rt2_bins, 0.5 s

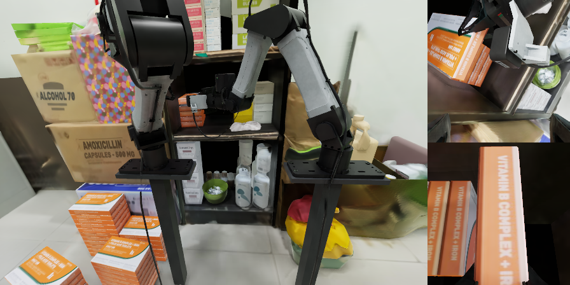R 366 177 661, 66 75 -3, 2 2 100, 22. L 197 241 726, 71 -32 -63, -69 -50 -52, 75. Camera -409 2 788, 91 14 -39, 12 -99 -6

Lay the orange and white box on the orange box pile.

0 128 128 128 128 128 128 210 128 128 128 128 128 128 60
